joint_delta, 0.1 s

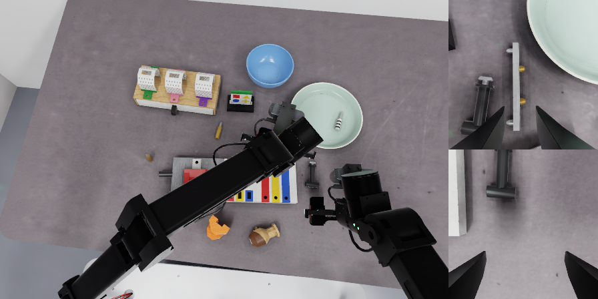R joints 16 73 49 -49 4 11, 249 -244 70, 27 1 -96, 7 -100 1, 72. L joints -51 140 125 -49 -18 -34, 407 -108 62, 51 -13 -85, -22 -98 2, 27. Camera 144 5 763, 31 3 -95, 9 -100 0

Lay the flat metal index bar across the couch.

R500500500500500500499 L498512500486499499499
